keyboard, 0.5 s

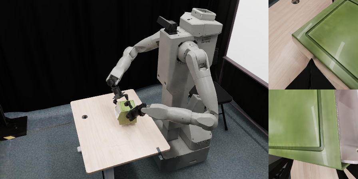R -83 1196 1531, 48 75 -45, -87 46 -15, 80. L -51 1190 1372, -57 71 41, 61 3 80, 0. Camera 1298, 0 56 83, 100 0 0

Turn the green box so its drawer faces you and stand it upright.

R> d1 L> a1 r1 s1
